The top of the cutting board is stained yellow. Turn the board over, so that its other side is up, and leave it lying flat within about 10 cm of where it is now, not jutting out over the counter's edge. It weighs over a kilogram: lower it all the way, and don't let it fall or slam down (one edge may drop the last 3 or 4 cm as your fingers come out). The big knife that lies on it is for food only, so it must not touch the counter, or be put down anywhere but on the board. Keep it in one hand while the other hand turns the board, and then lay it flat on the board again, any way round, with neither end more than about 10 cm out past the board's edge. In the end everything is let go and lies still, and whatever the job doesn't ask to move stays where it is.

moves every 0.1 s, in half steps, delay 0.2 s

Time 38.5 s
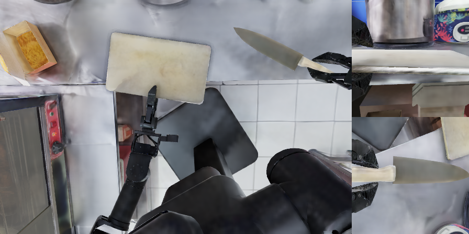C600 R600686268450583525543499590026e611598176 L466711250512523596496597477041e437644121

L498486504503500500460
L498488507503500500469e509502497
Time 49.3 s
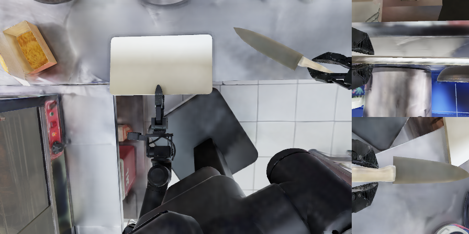C600 R600686268450583525543499590026e611598176 L470707251498520598500402520014e461644116

hold
hold
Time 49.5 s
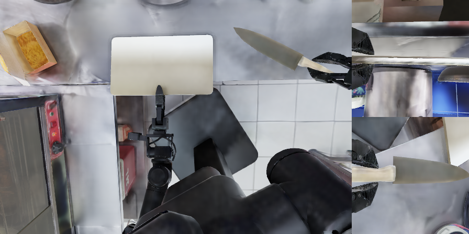C600 R600686268450583525543499590026e611598176 L471707250499520598500402520014e461644116

hold
L500504500500500500514
L500506500
R484502501 L499510501500500500512
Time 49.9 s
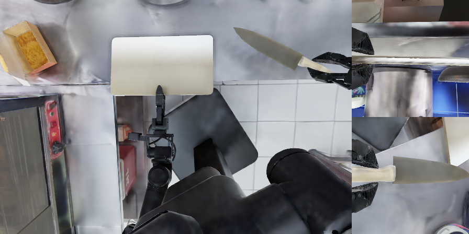C600 R600686268450583525543499590026e611598176 L471707250499520598500402520015e461644116

R472502502 L496510507501498501505
R440504504499494501490e508488506 L494516508501498501509e485510519
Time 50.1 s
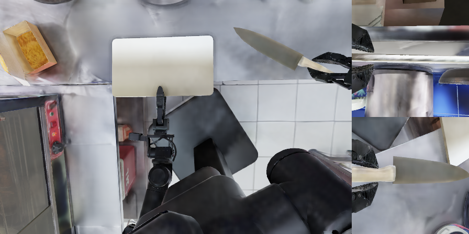C600 R600686268450583525543499590026e610598176 L471709249499521598499402521025e461644116

R419506507500490500490e511490512 L494518508503500500508e480512522
R397506507500486500490 L494518508504502502514
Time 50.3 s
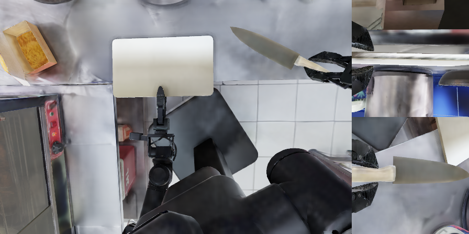C600 R596686269450583525543498590026e611598176 L471711249499522598499402522029e461645118

R388506506499486501490 L493520507503500503510
R381504510499484501490 L493520507501498501508
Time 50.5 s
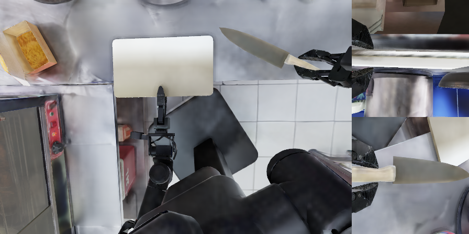C600 R587687270449583523539498592026e612598177 L471713250499521598499402521036e459646120

R378504513500484500490 L494518505
R378504513501484501490 L494520503e485506517
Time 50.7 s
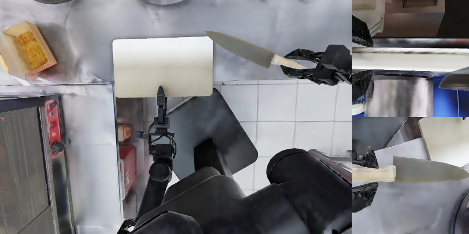C600 R579688270448583521536499593026e612598179 L471715250499521598499402521042e459646121

R378502513501484501490 L493516501e483506514
R379502515501486501490 L496506487500500503533
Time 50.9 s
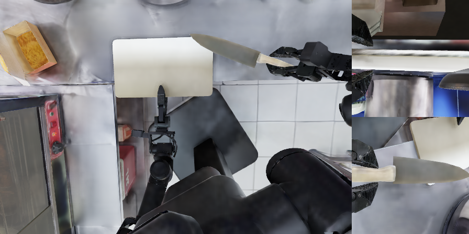C600 R564689272447583518531499595026e613601184 L471717250499520598499402520045e459647123

R376500515503484503490e494552566 L495502469500500503533
R378502513501486501490e486556573 L496508440491504503528
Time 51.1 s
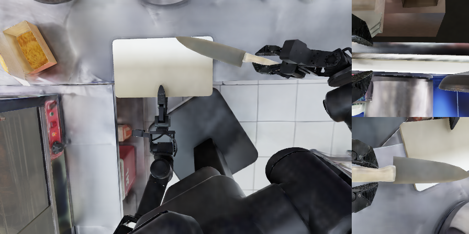C600 R553689273447583515526499596026e614604189 L471718250499520598499402520049e458647124

R376500515501488501490 L498510425484508501513
R377500512503488503490 L498520425470516503505
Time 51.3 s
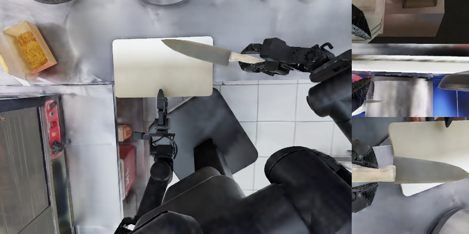C600 R544690274446583513523499597026e614608194 L471718248499519598499402519068e457647122

R381502510503490503490 L499528432457522504500
R394502507503494503490 L494524462463522505500
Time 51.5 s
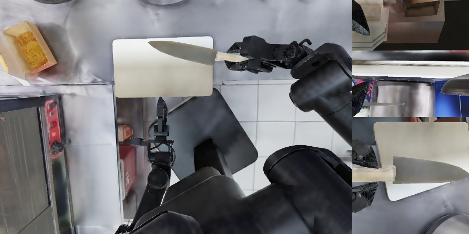C600 R530691275446583511519500598026e612615205 L472720239504529596501404529080e452644115

R401500505 L495524486470518503500
R428500502 L491518505484510504500
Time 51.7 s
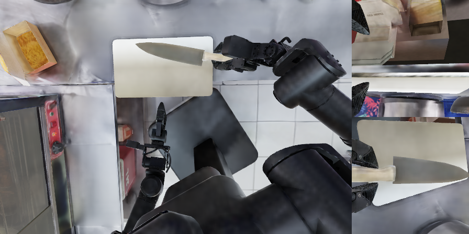C600 R519692275446583509517500599026e608620212 L472724232511544589505410543081e446641110

R449498504 L490510515494504503500
R476498503 L493510507
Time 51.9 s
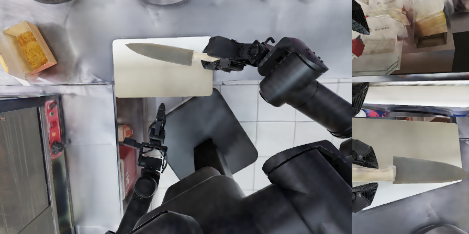C600 R510693275445583509516499599026e605624217 L473726231516552584509414551081e442640110

R491498503 L491504505
L493504501
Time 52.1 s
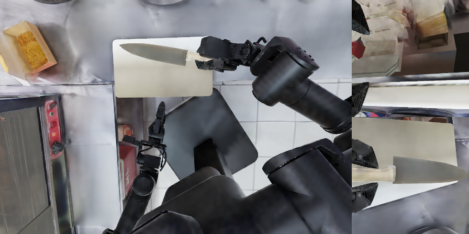C600 R506693275445583509515499599026e603626219 L472727232517553583510415552081e441640111

L493504501
L494504500
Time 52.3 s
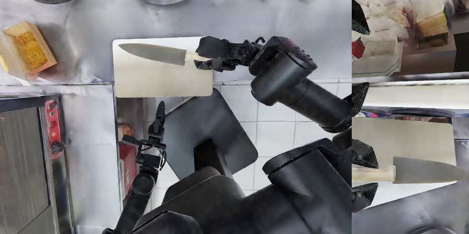C600 R506693275445583509515499599026e602626220 L472727232517553583510415552081e441641111

L494504500
L494502500
L496500501
L496500501
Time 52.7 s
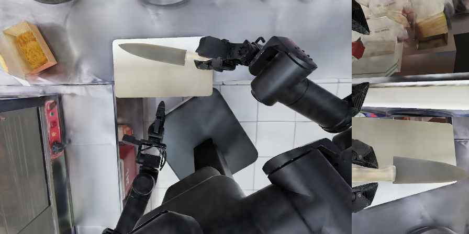C600 R506693275445583509515499599026e602626220 L472727232517554583510416553081e441641112

hold
hold
hold
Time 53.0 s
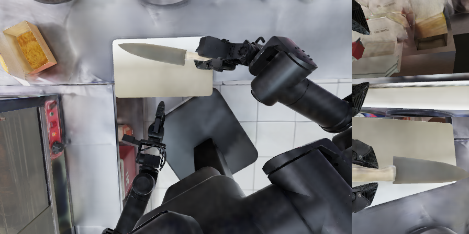C600 R506693276445583510515499599026e602626220 L472727232517554583510416553081e441641112

hold
L500500506
L501500510
L501500518
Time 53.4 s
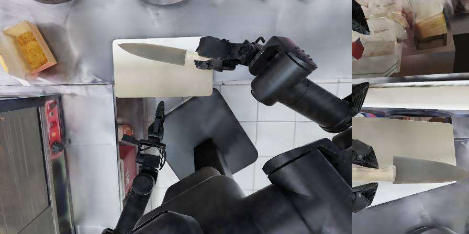C600 R506693276445583510515499599026e602626220 L472727233517554583510416553081e441641112

L502500523
L502498531
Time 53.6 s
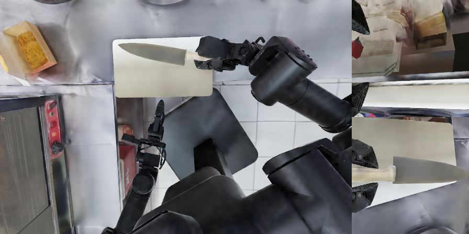C600 R506693276445583510515499599026e602626220 L472727234516554583510416553081e442641113

L502500537
L502500542
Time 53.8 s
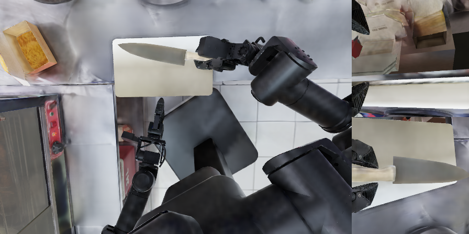C600 R506693276445583510515499599026e602626220 L471727236516554583510416553081e442642114

L500500544
L500502547
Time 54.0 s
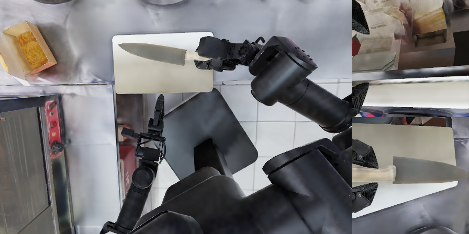C600 R506693276445583510515499599026e602626220 L472727240516554583510416553082e442644117

L500502547
L499502542
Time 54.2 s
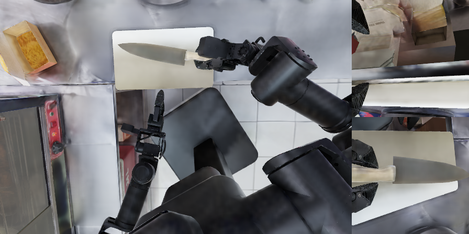C600 R506693276445583510515499599026e602626220 L471727245516553583510415553082e443645120

L499502537
L499502528
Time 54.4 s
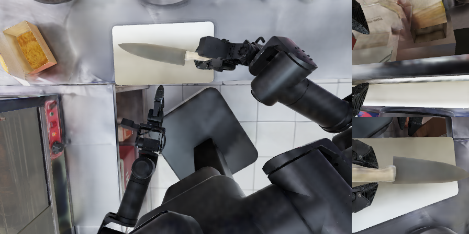C600 R506693276445583510515499599026e602626220 L471727250516553583510415552083e444647124

L501502518
L503496497
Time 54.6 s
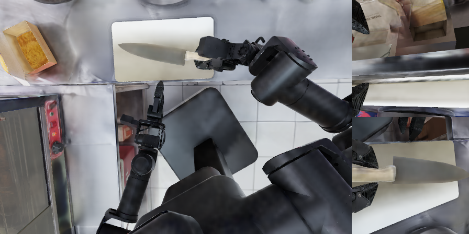C600 R506693276445583510515499599026e602626220 L471727253516553583510415552083e444647126

L503490480
L498470458
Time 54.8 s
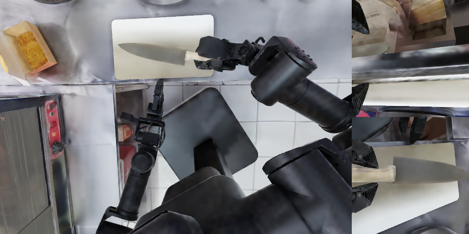C600 R506693276445583510515499599026e602626220 L471726255516553583510415552083e444648127

L495452442
L488440437e485464426
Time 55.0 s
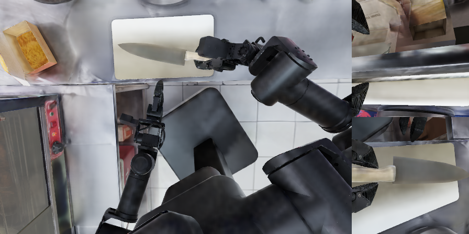C600 R506693276445583510515499599026e602626220 L471725254516553583510415552082e444647126

L485436440e485460426
L484450454
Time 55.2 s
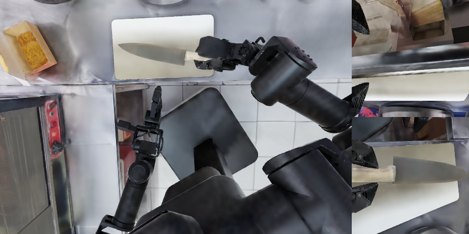C600 R506693276445583510515499599026e602626220 L469719247516554583510416553082e441644118

L491466467
L498484483
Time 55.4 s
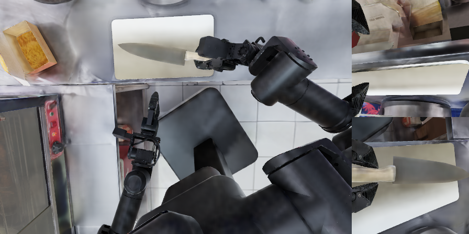C600 R506693276445583510515499599026e602626220 L467713242516554583510416553082e439640112

L500496494
hold
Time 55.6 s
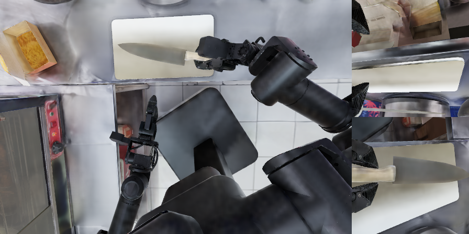C600 R506693276445583510515499599026e602626220 L467710239516553583510415552082e438638109

hold
R493514501
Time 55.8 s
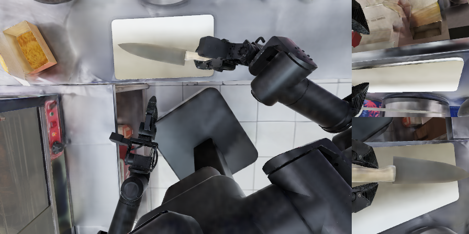C600 R506693276445583510515499599026e602627220 L466710239516554583510416553082e438638108

R489526502
R479550501
R472568505
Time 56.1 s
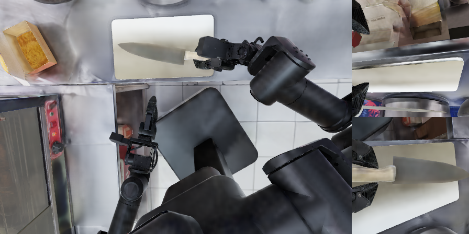C600 R505695276445583510515498599026e601627220 L467710239516554583510416553082e438638108

R472572502
R474566502
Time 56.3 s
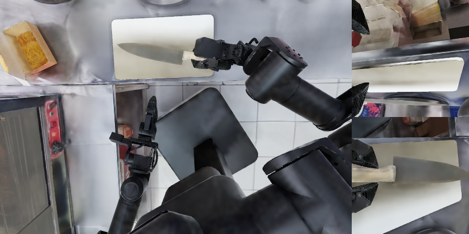C600 R503700277445583510515498599026e599629221 L467710239516554583510416553082e438638108

R482548501
R490532498
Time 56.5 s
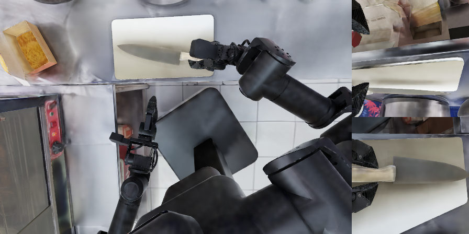C600 R500708277445583510515498599026e596631221 L467710239516554583510416553082e438638108

R496518501
R499512499
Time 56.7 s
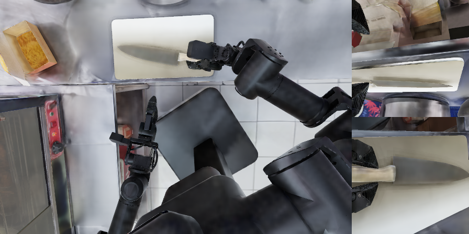C600 R499712277445583510515499599026e594633222 L467710239517554583510416553082e438638108

R499506501500500500527
R501504499499500499527
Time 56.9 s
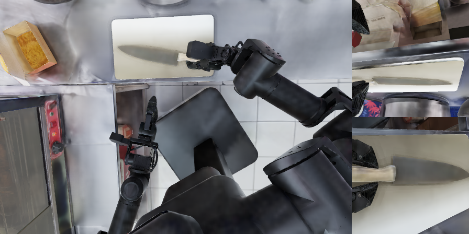C600 R498713277444583510515499599026e594634222 L467710239517554583510416553082e438638108

R503504497499500499524
R503502497499500499510
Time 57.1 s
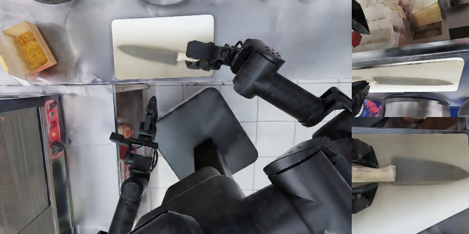C600 R498714277444582510515498599035e594634222 L467710239517554583510416553082e438638108

R502502496
hold
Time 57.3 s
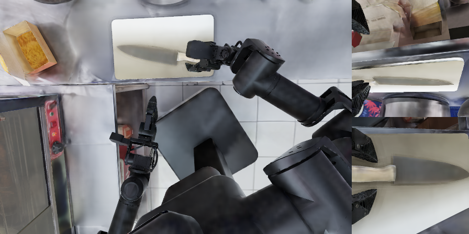C600 R498714277444583510515498599050e593634222 L467710239517554583510416553082e438638108

hold
hold
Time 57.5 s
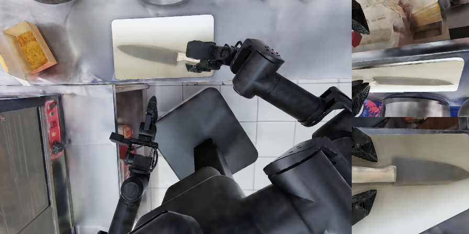C600 R498714277445583510515499599051e593634222 L467710239517554583510416553082e438638108

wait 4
R506486500
R508472500
R533440497500500500521
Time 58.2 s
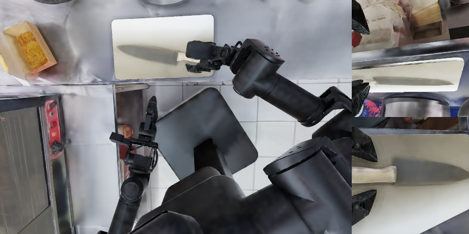C600 R498713277445583509515499599051e594634222 L467710239517554583510416553082e438638108

R554418490500500500521
R577408485501500499519
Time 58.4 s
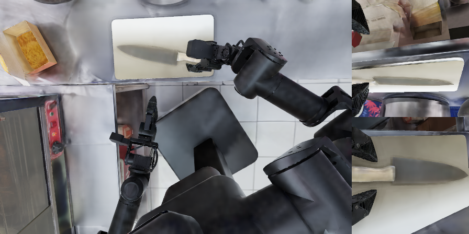C600 R499709277445583509515499599053e596632222 L467710239517554583510416553082e438638108

R590408476500500500510
R577432480
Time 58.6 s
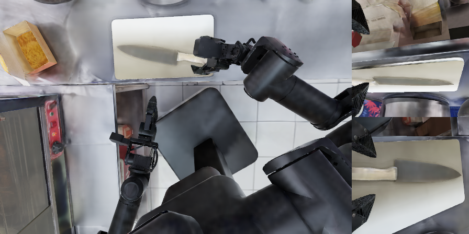C600 R505699276444582510515499599068e601628219 L467710239517554583510416553082e438638108

R560460482
R530482488
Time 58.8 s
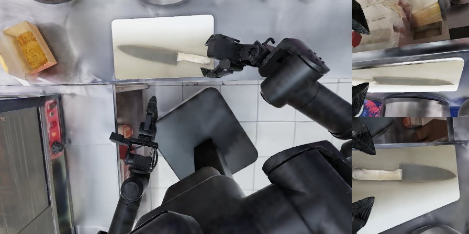C600 R513690274443582510515499599074e607622215 L467710239517554583510416553082e438638108

R511496495
R503502497
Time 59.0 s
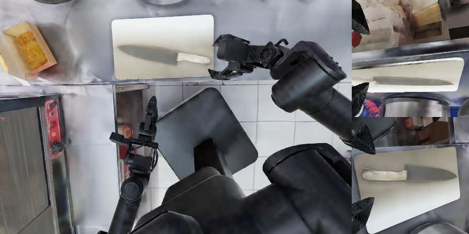C600 R517687273444582510515498599075e609618211 L467710239517554583510416553082e438638108

R503502497
hold
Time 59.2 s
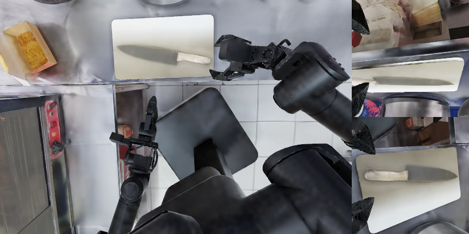C600 R518686273444582510515498599075e610618211 L467710239517554583510416553082e438638108

hold
hold
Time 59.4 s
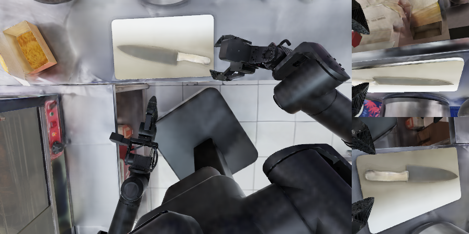C600 R518686273444582510515499599075e610618211 L467710239517554583510416553082e438638108

hold
hold
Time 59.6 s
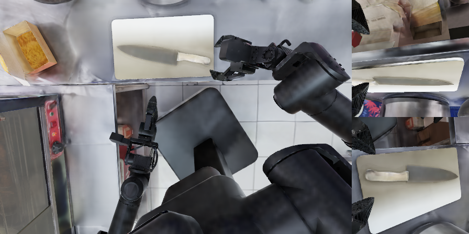C600 R518686273444582509515499599075e610618210 L467710239517554583510416553082e438638108

hold
hold
